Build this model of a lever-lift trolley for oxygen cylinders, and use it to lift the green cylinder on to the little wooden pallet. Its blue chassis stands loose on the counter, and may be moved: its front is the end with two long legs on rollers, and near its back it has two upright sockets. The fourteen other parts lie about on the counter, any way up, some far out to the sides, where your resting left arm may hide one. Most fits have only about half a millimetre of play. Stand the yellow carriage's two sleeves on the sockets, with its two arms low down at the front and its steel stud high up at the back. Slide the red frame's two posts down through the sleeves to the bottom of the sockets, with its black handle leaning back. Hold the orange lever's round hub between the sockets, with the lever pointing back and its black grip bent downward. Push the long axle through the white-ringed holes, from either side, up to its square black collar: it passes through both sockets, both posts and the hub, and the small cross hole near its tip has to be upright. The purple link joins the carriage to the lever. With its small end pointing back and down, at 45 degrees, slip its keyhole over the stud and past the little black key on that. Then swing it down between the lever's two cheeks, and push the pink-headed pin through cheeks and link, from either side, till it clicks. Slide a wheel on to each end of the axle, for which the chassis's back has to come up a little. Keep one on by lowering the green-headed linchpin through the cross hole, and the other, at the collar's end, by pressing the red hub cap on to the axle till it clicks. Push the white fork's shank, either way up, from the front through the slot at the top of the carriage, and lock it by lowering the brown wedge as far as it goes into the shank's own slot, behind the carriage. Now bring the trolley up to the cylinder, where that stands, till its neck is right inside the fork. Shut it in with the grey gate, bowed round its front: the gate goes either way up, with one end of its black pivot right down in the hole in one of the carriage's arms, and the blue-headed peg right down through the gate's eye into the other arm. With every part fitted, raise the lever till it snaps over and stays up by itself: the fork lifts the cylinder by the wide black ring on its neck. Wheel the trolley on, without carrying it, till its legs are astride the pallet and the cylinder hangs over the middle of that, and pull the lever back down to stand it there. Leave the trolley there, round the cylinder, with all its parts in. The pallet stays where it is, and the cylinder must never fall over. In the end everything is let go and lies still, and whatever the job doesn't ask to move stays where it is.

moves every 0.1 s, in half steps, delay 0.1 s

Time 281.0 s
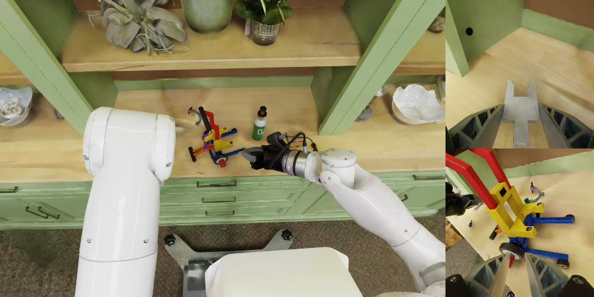C560 R515681347425549545565538566020e617642250 L421694368464558573583485553038e465576292

R525496513517482490500 L556496451498484479490
R525494513514484490500 L551492458498486482490
R527496514514484490500 L548492455498484482490
R529494515518480488500 L547490447498480479490
